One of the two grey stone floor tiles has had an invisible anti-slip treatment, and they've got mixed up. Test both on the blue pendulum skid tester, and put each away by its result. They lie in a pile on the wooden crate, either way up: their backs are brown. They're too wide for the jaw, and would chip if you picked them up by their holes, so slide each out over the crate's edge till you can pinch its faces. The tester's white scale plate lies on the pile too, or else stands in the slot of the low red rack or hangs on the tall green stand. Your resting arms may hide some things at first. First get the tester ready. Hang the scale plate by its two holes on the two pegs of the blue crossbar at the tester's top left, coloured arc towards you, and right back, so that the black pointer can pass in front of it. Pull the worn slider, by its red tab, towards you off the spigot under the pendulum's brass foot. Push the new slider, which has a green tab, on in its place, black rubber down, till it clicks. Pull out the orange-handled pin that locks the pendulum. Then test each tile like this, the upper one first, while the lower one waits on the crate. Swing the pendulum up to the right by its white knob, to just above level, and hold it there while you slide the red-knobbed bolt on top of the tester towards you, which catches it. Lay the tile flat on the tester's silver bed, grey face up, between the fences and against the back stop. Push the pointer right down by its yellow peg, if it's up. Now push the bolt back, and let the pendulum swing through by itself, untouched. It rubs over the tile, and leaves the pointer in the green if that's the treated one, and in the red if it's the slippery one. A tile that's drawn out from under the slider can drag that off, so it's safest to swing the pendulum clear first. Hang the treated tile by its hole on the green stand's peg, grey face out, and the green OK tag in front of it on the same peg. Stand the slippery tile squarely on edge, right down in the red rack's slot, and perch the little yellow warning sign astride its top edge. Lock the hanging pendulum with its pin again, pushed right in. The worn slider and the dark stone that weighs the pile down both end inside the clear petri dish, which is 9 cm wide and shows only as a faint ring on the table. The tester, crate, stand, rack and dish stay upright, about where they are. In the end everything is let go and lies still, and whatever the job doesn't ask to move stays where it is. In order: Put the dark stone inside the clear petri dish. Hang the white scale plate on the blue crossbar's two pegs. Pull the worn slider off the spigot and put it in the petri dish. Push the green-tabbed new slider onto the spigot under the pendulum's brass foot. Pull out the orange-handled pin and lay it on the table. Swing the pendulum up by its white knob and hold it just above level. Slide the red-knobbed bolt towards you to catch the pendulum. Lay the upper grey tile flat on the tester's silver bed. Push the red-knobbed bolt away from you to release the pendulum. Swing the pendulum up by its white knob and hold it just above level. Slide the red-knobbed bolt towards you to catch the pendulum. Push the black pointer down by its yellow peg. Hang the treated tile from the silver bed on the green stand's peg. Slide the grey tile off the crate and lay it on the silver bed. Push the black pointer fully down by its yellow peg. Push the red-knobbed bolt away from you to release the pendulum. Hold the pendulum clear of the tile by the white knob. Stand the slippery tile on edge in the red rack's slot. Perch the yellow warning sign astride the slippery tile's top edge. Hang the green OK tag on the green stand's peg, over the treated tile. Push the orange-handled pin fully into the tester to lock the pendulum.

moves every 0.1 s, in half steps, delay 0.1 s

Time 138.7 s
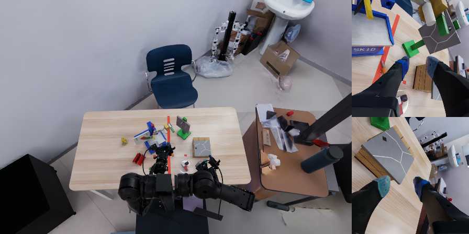C561 R546807349495535594550420533035e574748276 L484795370518544588576437515025e451781276

R510518485530482467500
R507522496530482467500
R508524502530482467500
R502524515531484469500
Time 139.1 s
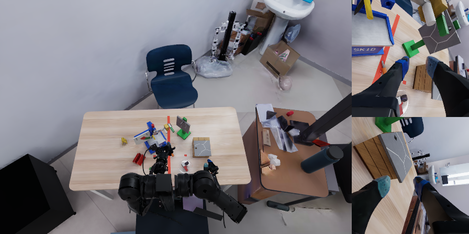C561 R545812346484519597526406522035e562759267 L484795370518544588576437515025e451781276

R502524524532484466500
R498526533533486468500
R501528538531488469500e304612591
R510514531521500484500
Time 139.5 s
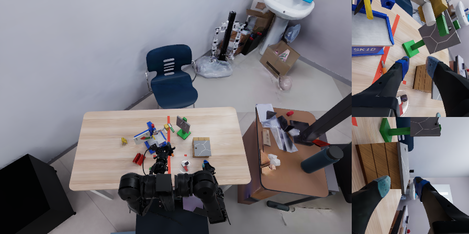C561 R542817350470504595501400505035e540774269 L484795370518544588576437515025e451781276

R511508519511504491500e416540563
R509504511504508500500
R507496508
R508492507
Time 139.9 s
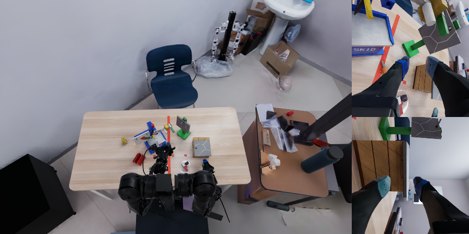C561 R542819351472503596500400503035e529780275 L484795370518544588576437515025e451781276

R507492508
R507494508
R506494506
R504494507
R502496503
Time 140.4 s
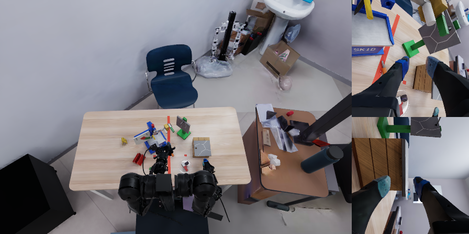C561 R542819351472502596499400502035e529780276 L484795370518544588576437515025e451781276

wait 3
R502496515
R499494528502502499500
R495494537
R491496537
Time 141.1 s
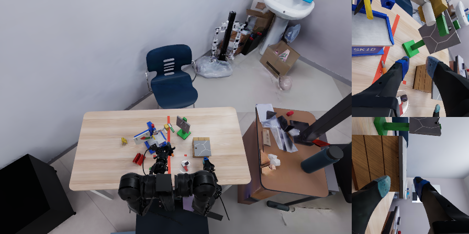C561 R543817356474501596498400500035e529780277 L484795370518544588576437515025e451781276

R488498536e517502509
R485500536e523500508
R487504518499496498465
R496504505500498500465
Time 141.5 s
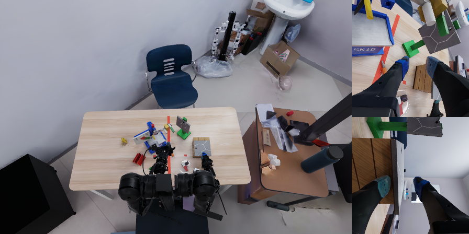C561 R541817362474500596499400500022e530781279 L484795370518544588576437515025e451781276

R500502500500500500478
R501498502502500499494
R501496502502500499494
R501496502502500499494
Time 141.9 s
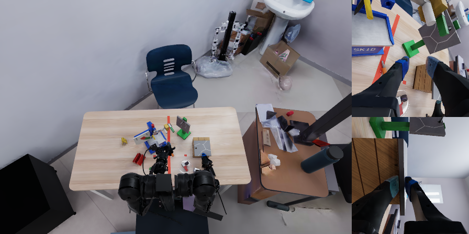C561 R541818362474501596499400501007e531781279 L484795370518544588576437515025e451781276

R501496502
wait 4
R497478499 L479490500498508508500
R496456500 L461480499494516517500
R473460497500494500494 L444460502495522528506
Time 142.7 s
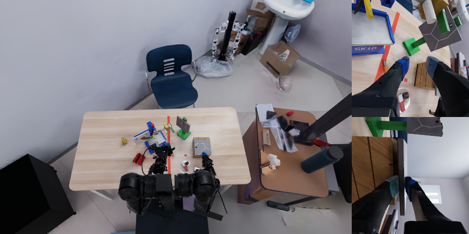C561 R541812363473500596498400499007e531780277 L481794369523550584582444511027e445781280

R449480490498488501494e508486461 L437450506495526532506e439498539
R418496484497482502494e512486464 L441446510498530533506e449496544
R393502480494474501494 L449446510497530531500
R379504480496470500494 L455450518500532532505
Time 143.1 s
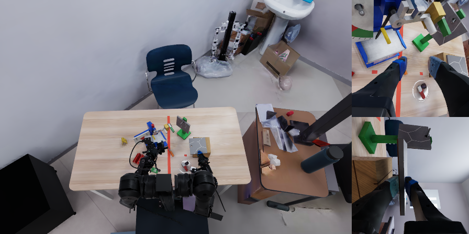C561 R524810361460501592497400500007e530779272 L470785370528559575593464493034e433780290

R378502483497470502494 L462448526501534531500e458482572
R376506482495464503494e519498501 L466456533500534530500e463476578
R376508480496460505494e534502511 L469460543500532530500
R374518476497458502494 L468470554501532531500
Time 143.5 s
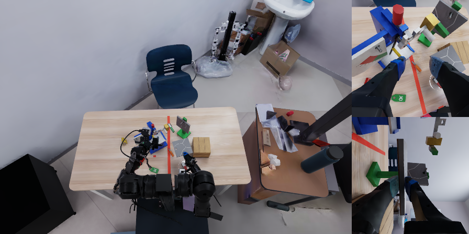C561 R501811358439502579499400502007e530779273 L465777376534565568594484469036e425775304

R378520483498464501494 L472474564500534530500
R395512492501478502494 L475484562500528525500e465446565
R406506495501490502494e519508533 L479490557500524521500e468446554
R433512508e521510541 L486498533501514513500
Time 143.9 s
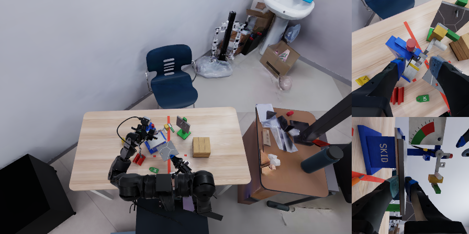C561 R483813357431501573500400501007e531780278 L461773386536570562588498452036e420769314

R453518515502492499494 L493500513
R482514517
R494506510 Le491492500
R494498501 Le491492500
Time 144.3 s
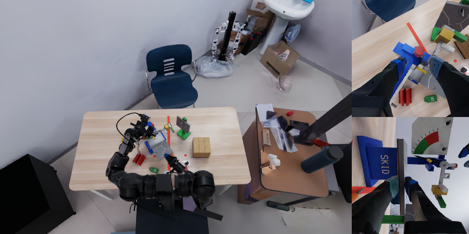C561 R478816359429502570498400501007e533782283 L460773388535571561587500450036e418765317

R495498498
R495498498
R496498500
R496498500
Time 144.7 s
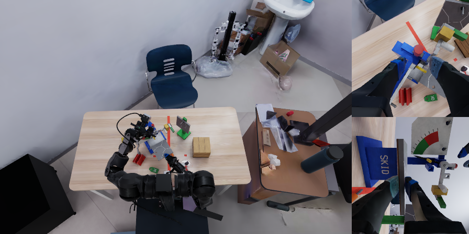C561 R478815359429501570499400501007e532782283 L460773388535571561587500450036e417765317

hold
hold
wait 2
R498512508
R495524516502498499494
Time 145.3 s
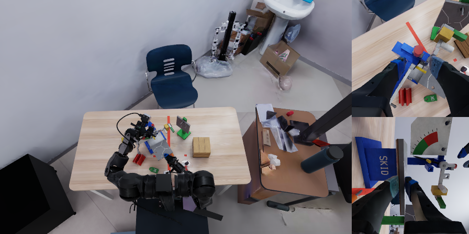C561 R478816359429501570499400501007e531782285 L460773388535571561587500450036e417765317

R486520533
R479512544e497504561
R474504551e498502565
R474504549
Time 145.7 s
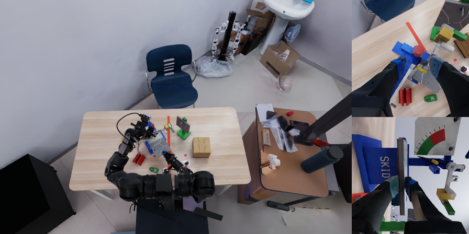C561 R473818367428500570500400500007e529783294 L460773388535571561587500450036e417765317

R478504542
R479504541
R486504533e494492547
R491504528e503492542
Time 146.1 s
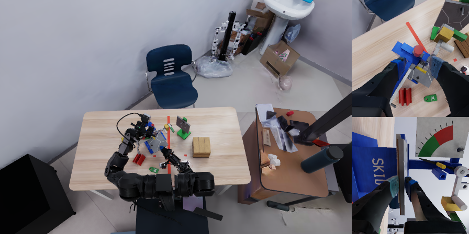C561 R469819374428500570500400500007e526782303 L460773388535571561587500450036e417765317

R496504514
R502504503
R506502506
R506502506
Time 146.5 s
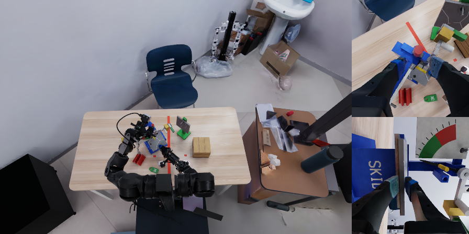C561 R468819375428500569500400499007e526781306 L460773388535571561587500450036e417765317

R506502506
R506502506
R503502505
R503500505
R503502505
R502502503
R502502503
R502502503
R502502503
R502502503
R502502503
R502502503
R502502503
R502504503499500498520
R502508503499500498520
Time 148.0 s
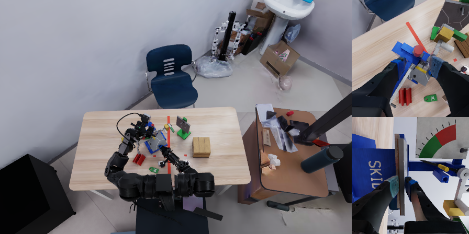C561 R468819376427500569499400499010e526781307 L460773388535571561587500450036e417765317

R503506501499500498517
R503510496e506500503
R498506492
R497506490
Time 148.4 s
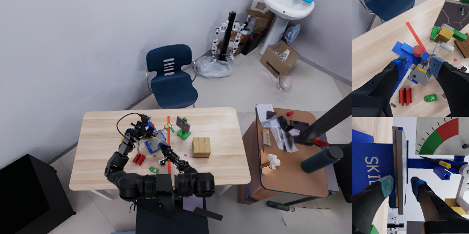C561 R468818377428500569499400499027e527781308 L460773388535571561587500450036e417765317

R503508494
R516508475
R528506457
R537508443
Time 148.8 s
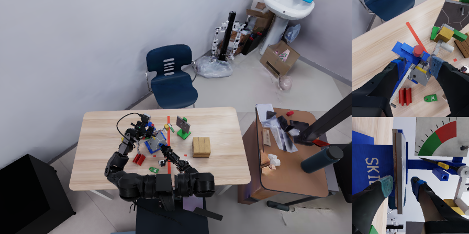C561 R471818375428499569499400498027e530781305 L460773388535571561587500450036e417765317

R536510441
R517494456497502499500e545498466
R500480470496506497500e540496473
R468452479498508497488
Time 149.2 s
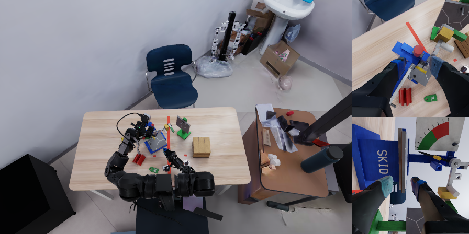C561 R476817368431501572497400499027e537782298 L460773388535571561587500450036e417765317

R454438482500512496488
R441420489501520502478
R439416497498526505484e475506491
R443420500500524512494e470506508
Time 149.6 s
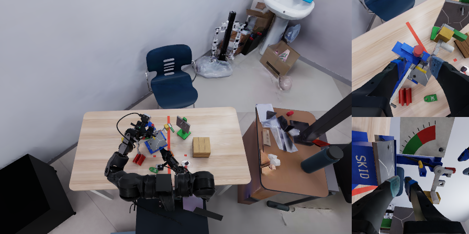C561 R468804368443504582494400501000e537782294 L460773388535571561587500450036e417765317

R456432504501520511500
R478462505501512506500
R488484500
R496500497
